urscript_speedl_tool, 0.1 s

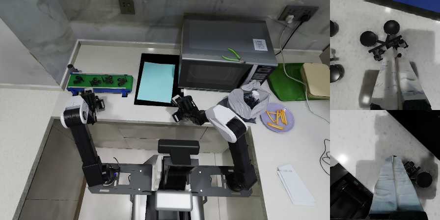R 82 927 470, -40 76 51, 79 1 61, 4. L -394 932 539, -17 64 75, 98 0 22, 4. Camera 970, 2 89 46, 100 -2 0

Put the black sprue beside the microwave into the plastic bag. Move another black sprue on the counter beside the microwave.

speedl(in_tool([0.000, 0.000, 0.000, 0.00, 0.00, 0.00]), a=5) # right
rq_move(255) # right
speedl(in_tool([0.000, 0.000, 0.000, 0.00, 0.04, 0.00]), a=5) # left
rq_move(255) # left
